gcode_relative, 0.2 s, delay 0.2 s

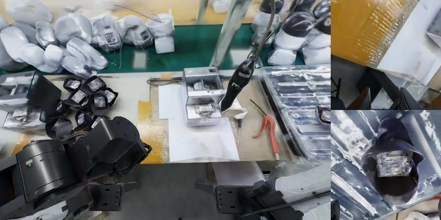R 276 -563 154, 5 7 -100, -85 53 -1, 98. L 129 71 129, 26 -42 -87, 57 -67 49, 29. Camera 63 2 543, 44 2 -90, 1 -100 -2

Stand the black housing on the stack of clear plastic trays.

T1 G91 G1 X-1.8 Y-0.9 Z-4.1 A0.7 B0.6 C0.4 S98.2
T2 G91 G1 X0.0 Y0.0 Z0.0 A0.0 B0.0 C0.0 S29.5
